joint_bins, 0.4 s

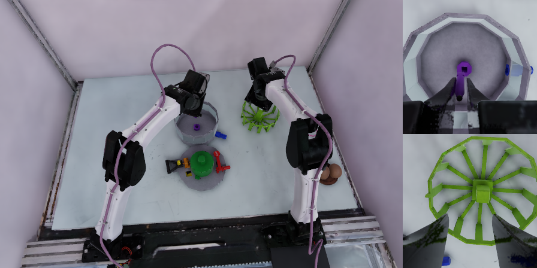R joints 11 122 106 -49 19 44, 489 -256 105, 44 -27 -86, -60 -80 -6, 49. L joints -35 133 121 -44 -6 -8, 469 0 114, 52 -23 -82, -41 -91 0, 9. Camera -91 5 923, 49 -2 -87, -7 -100 -1

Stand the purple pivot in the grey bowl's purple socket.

128 128 127 129 129 128 154 129 128 120 137 128 129 0
